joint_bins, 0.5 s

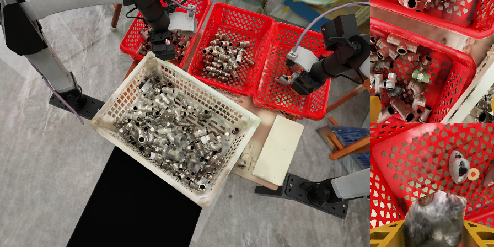R joints 30 100 83 -63 -3 -41, 309 -257 138, 12 14 -98, 94 -32 7, 42. L joints -44 98 89 -63 3 25, 267 174 181, 18 -24 -95, -93 -36 -9, 93. Camera -127 -21 769, 26 9 -96, 36 -93 1

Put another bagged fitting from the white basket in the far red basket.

115 147 103 170 135 120 0 128 128 128 128 128 128 255
